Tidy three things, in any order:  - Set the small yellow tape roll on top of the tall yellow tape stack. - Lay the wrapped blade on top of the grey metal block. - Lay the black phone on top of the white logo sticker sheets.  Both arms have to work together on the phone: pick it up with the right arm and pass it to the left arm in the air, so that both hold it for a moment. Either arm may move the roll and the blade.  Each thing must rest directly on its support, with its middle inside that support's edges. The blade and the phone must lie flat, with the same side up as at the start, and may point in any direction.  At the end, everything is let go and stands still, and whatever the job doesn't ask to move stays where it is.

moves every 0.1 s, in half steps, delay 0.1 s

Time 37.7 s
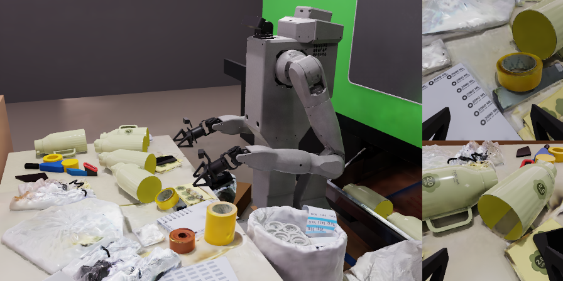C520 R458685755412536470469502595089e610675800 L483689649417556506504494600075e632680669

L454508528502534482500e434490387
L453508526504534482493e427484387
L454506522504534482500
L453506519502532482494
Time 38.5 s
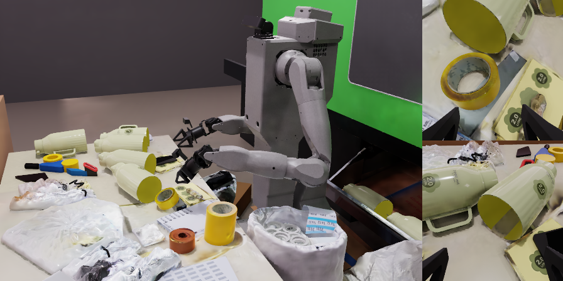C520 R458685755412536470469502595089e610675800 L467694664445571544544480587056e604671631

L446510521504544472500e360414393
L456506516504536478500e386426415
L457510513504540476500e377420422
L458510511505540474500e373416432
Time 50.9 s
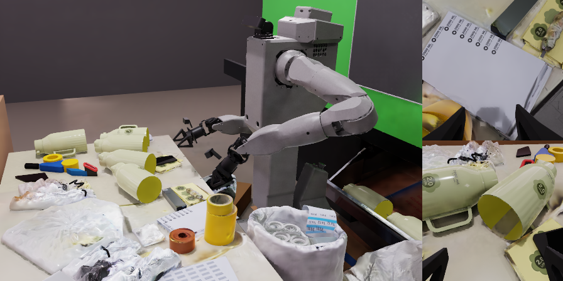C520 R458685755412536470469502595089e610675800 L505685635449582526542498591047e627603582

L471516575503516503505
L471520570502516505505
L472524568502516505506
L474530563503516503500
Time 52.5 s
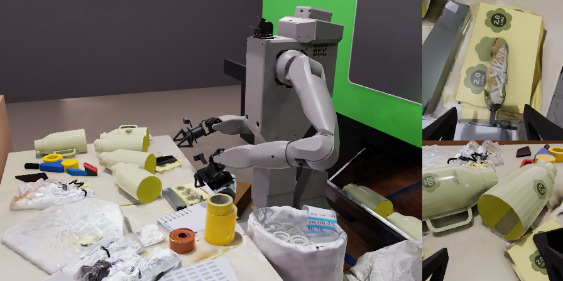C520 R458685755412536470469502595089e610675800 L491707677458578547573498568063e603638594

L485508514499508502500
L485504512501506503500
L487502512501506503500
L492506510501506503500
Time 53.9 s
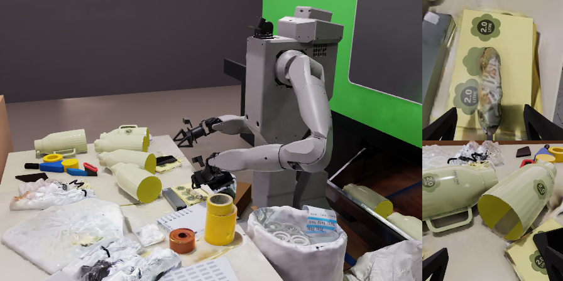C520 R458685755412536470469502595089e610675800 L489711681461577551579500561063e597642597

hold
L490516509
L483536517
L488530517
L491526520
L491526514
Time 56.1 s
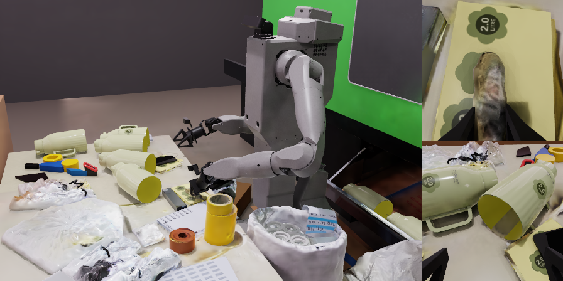C520 R458685755412536470469502595089e610675800 L483724686461576552580500560028e592648603

L503504499
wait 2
L500468500
L500436500
L474430489500506500490
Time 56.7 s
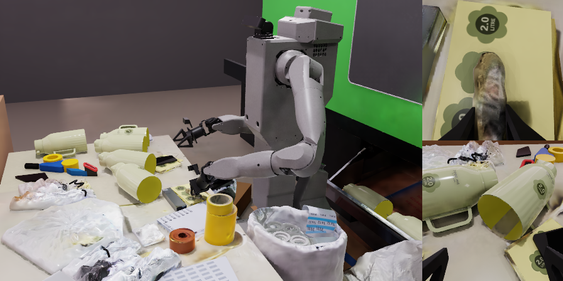C520 R458685755412536470469502595089e610675800 L485722687462578550580500560028e591647603

L445438476501510503490
L416460462501510504490
L415478466501512504490
L421490472501514504490
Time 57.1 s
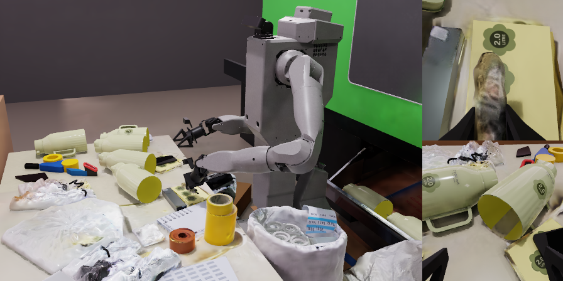C520 R458685755412536470469502595089e610675800 L474714681466577554584499554028e585644601

L428494477499514502490e445502517
L450490486501508503490e465504515
L455492490501506503490
L464498494502510501490
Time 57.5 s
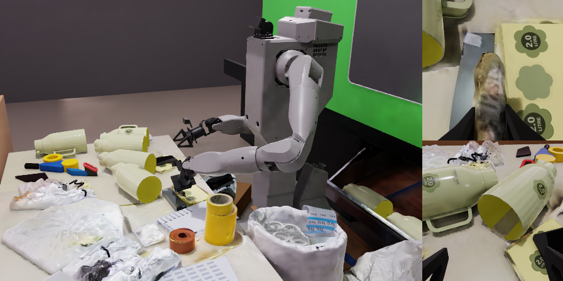C520 R458685755412536470469502595089e610675800 L465714678470577556588500548028e576644604

L464502487502508501490
L469502491
L482506498
L489512500
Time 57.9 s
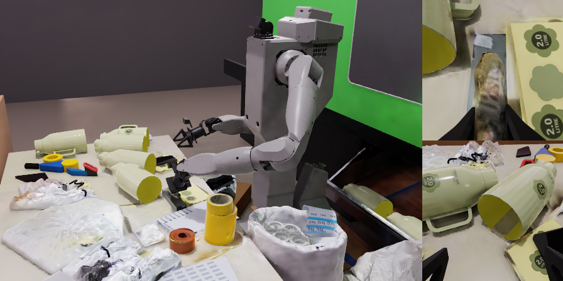C520 R458685755412536470469502595089e610675800 L460717676471577557589500545028e572644605

L491510501
L495510502
L497508503
L497508503
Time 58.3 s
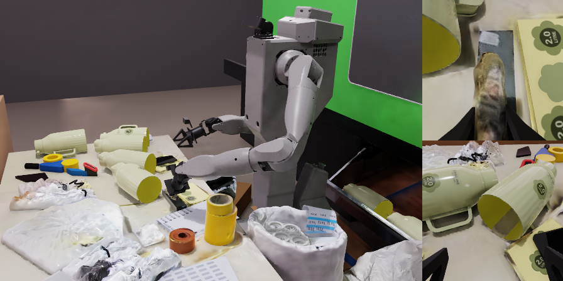C520 R458685755412536470469502595089e610675800 L459719675471577557589500545028e571645606

L499508504
L499504504500500500536
L501504503500500500536
L501502503500502500532
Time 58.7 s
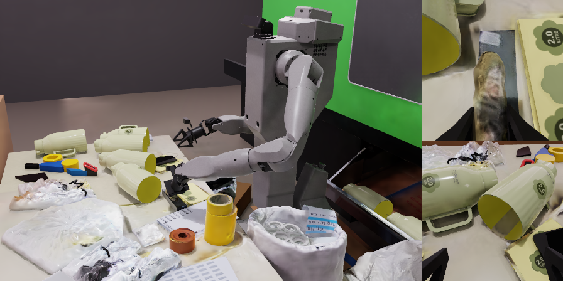C520 R458685755412536470469502595089e610675800 L459721676471577558590500544051e571646607

L499498502500500500511
L496494501
L497494501
L497496501
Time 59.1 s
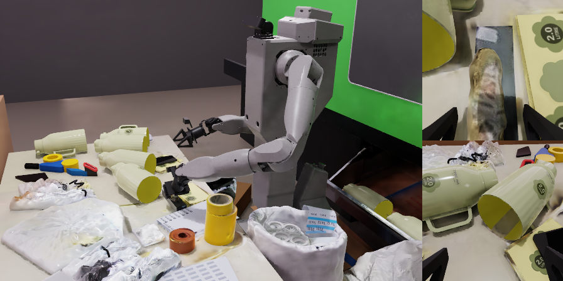C520 R458685755412536470469502595089e610675801 L459721676471577557590500544062e571645606

L497496501
L498496499
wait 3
R497510516501498498500 L500470500
R494520534502496494500 L500442500
R492528548505496493500 L509424510503504503505
R493530550506496494500 L516422510503506503505
R495526538504496495500 L521434512
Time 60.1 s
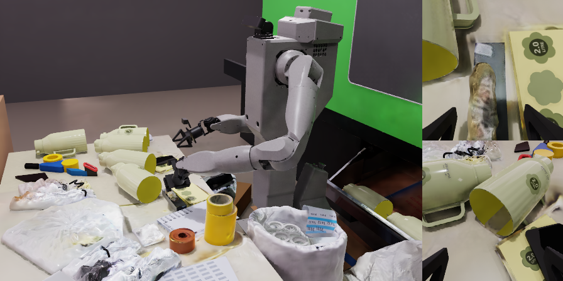C520 R456689761413539469467502594089e609675804 L460712677472576558590500543065e572643604

R494526540503496492500 L530442517502506501509
R495528543503496492500 L536442525504508501509
R494526542504496495500 L537448526506508502505e524494487
R495526543504496495500 L536446523504508501508e524494487
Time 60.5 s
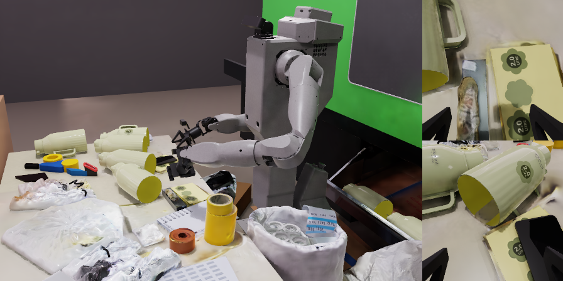C520 R455694770416543467464501593089e607674811 L466698682474574562592500539075e576639600

R495526543505494493500 L537444526503508503508
R493524544505496493500 L543454528504510501505
R493526544504496495500 L543452528504508501509
R494526542504496495500 L540446525504508499508
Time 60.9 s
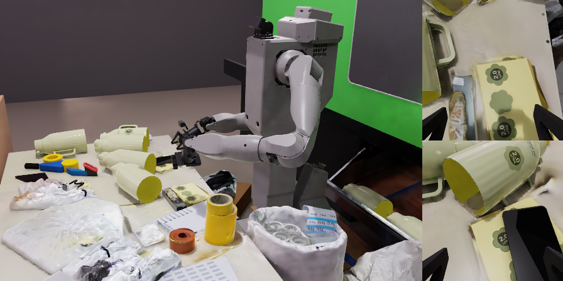C520 R454698777419547466461501592089e605673816 L472689687476572565594501534084e579638598

R496526541505496493500 L538446524504508501505
R493528550505496493500 L523470514
R491532556505494493500 L509492503
R494524542504496495500
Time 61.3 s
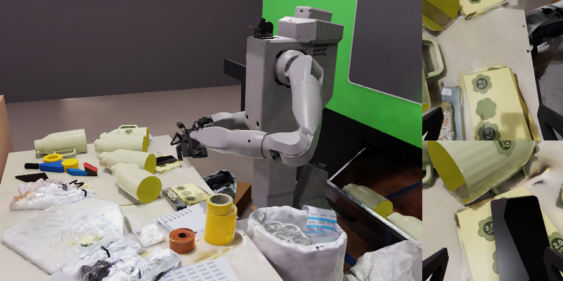C520 R452703785422551464458500591089e603672822 L478681692478571567595501530090e581636596

R494524534504496495500
R494524530502496494500
R495524526502496494500
R495524520504496495500
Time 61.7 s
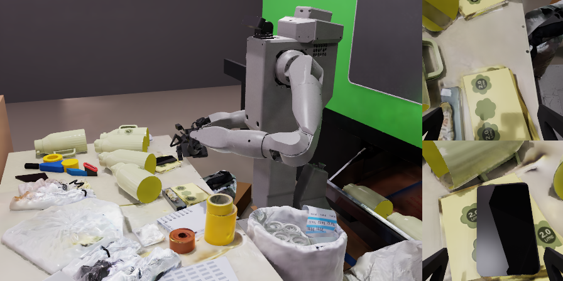C520 R452709792425555463456500590089e600671827 L478681692478571567595501530090e581636596

R496522511504496495500
R495520507502496494500
R495516507
R495514502501498496500
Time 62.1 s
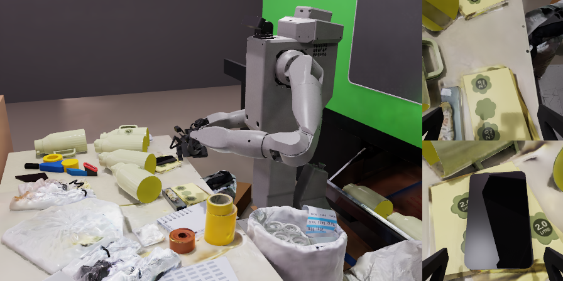C520 R451713795427558463454499589089e598670830 L478681692478571567595501530090e581636596

R496516499501498496500
R497516497503496497500
R496514499503496497500
R498510499
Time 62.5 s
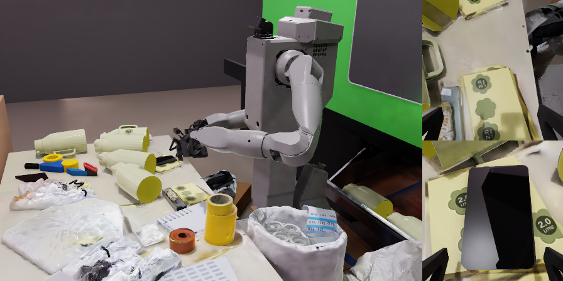C520 R450716795430560462453500588089e596670831 L478681692478571567595501530090e581636596

R497504501
hold
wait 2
R494512498501504498500
R491522497501508498500
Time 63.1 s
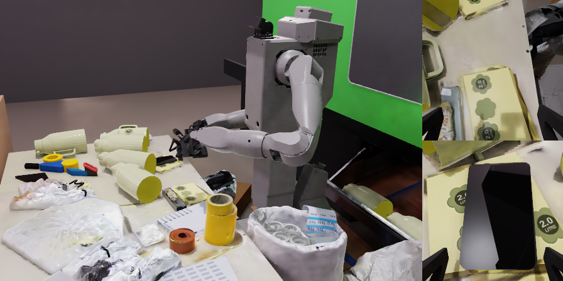C520 R450717795430561462453500588089e595670831 L478681692478571567595501530090e581636596

R492518497500508500500
R499516497
R500516500
R499518502
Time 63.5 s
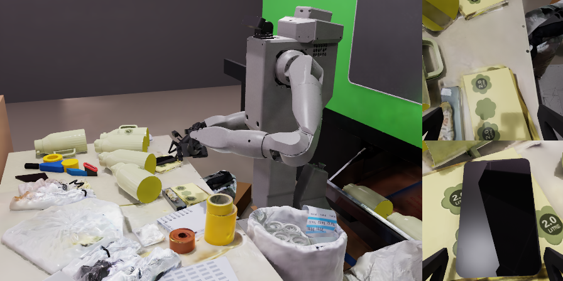C520 R449721795429561465455500589089e594672829 L478681692478571567595501530090e581636596

R500516500
R500514500
R500516500
R500510500500500500460
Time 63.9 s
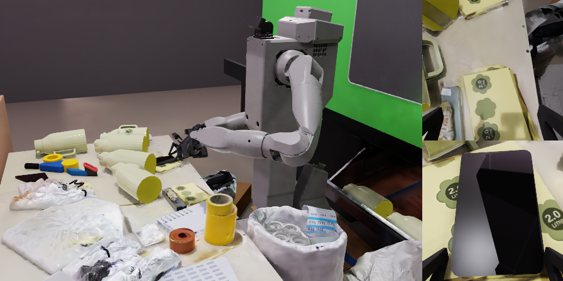C520 R449724795429561465455500590089e594672828 L478681692478571567595501530090e581636596

R501504498500500500460
R499500502500500500460
R499500502500500500460
R499500502500502500460
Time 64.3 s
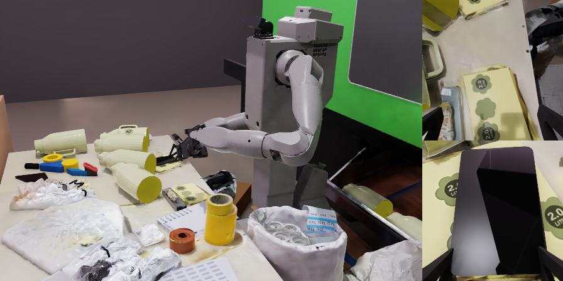C520 R449724795429561465455500589075e594672828 L478681692478571567595501530090e581636596

R500500500500500500460
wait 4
R500470500
R500440500
R501444498
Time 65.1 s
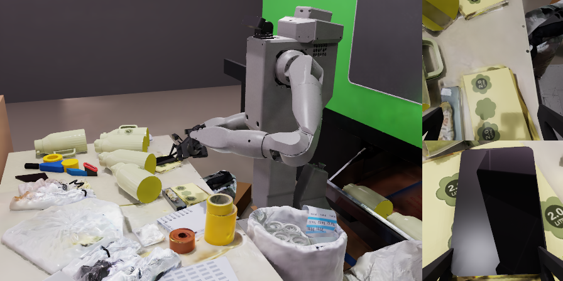C520 R450721794431563465456500590075e594672829 L478681692478571567595501530090e581636596

R498434499
R504430499499496502490
R505414498499494504490
R500438500
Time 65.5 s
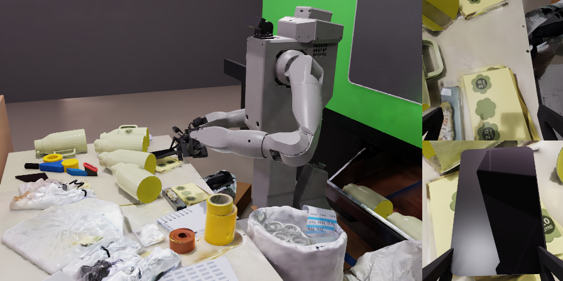C520 R451709795431563464454500589075e596670831 L478681692478571567595501530090e581636596

R514446496499492502490
R531442490497484501490
R540426489499478502490
R536448477501476503490
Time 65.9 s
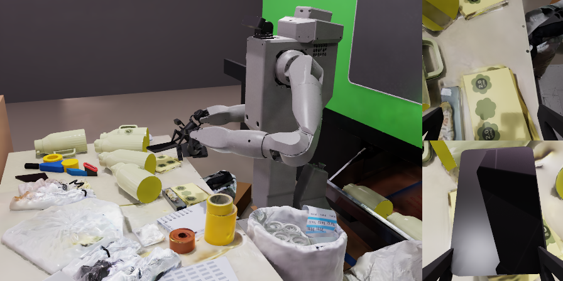C520 R456698793434562457446501584075e597666837 L478681692478571567595501530090e581636596

R534472451501474503490
R530490432499470502490
R530500426499468502490e478480539
R521502433501470503490
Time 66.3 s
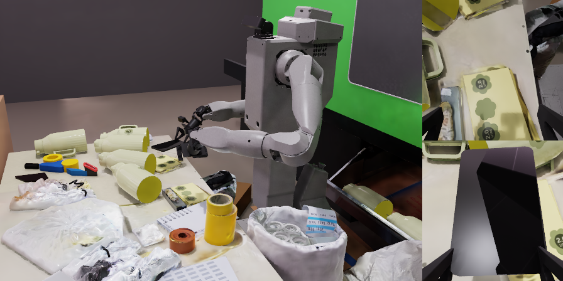C520 R463697782444563446431501573075e596661845 L478681692478571567595501530090e581636596

R516502436501470503490
R513498434499472504490
R509496431499472504490
R508494429499470504490
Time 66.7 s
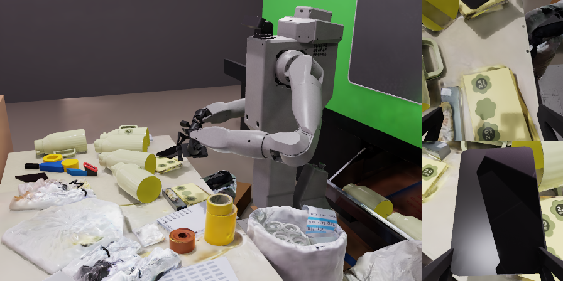C520 R467699770455563437419501559075e589659850 L478681692478571567595501530090e581636596

R506492428499470504490
R502488429499470504490
R499486430499472504490
R495484430499472504490
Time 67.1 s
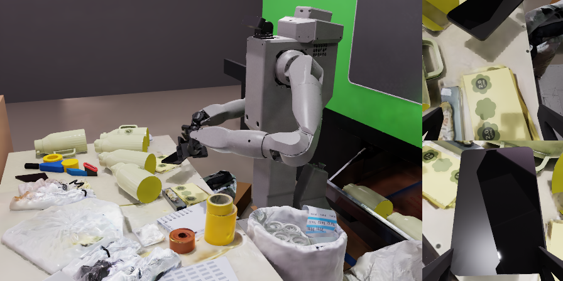C520 R470700755470563428409502541075e578660852 L478681692478571567595501530090e581636596

R496484428498470506490
R494482428498470506490
R491480429499472504490
R491480429499472504490
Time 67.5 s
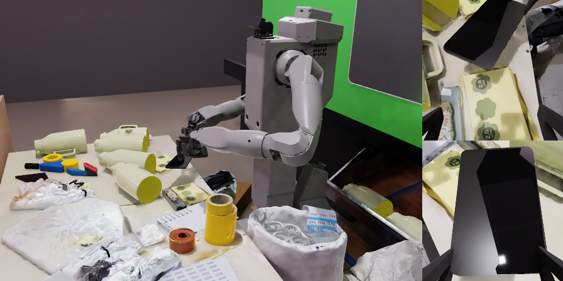C520 R471699743482563424403501524075e566661851 L478681692478571567595501530090e581636596

R489480428499472504490
R489480428499472504490 L496508511
R489480428496472505490 L492514523
R489480454496484505490 L493510521
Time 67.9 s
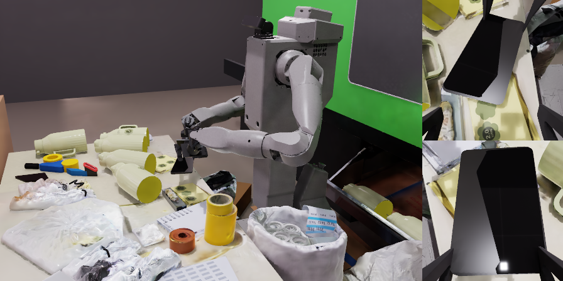C520 R473699727500563422400502501075e552664846 L478682692478571567595500531090e581636596

R491484461497484503490 L494510530
R495488460499482502490 L491514531
R499488460497482501490 L491514526
R493482466497484503490 L495512526
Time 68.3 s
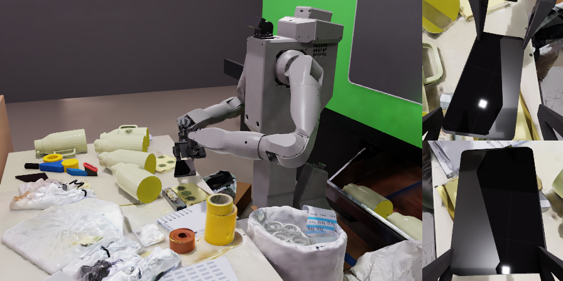C520 R473698720509563423401501490075e543665842 L476684697478571567595501530090e578639599

R494486470497484503490 L495512520
R495488473497484501490 L495516515
R497488478497488501490 L497514514
R498488480497488501490 L499512510
